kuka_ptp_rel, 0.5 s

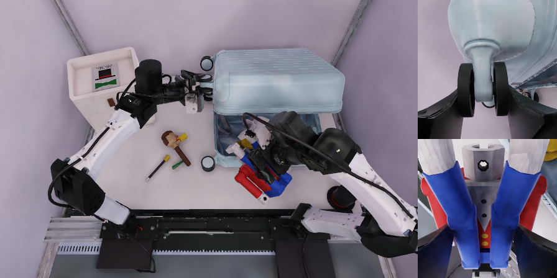R joints 50 60 85 -81 -1 -1, 120 -159 297, 36 44 -82, 78 -63 0, 67. L joints -27 86 82 -12 39 74, 378 25 369, 38 -90 -21, -48 0 -87, 44. Camera -198 -24 971, 52 4 -85, 1 -100 -4

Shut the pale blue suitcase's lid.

R: GRIP(26.6)
L: PTP_REL {A1 -1.19, A2 -1.47, A3 -7.74, A4 -4.51, A5 3.48, A6 -13.35}
L: GRIP(0.0)
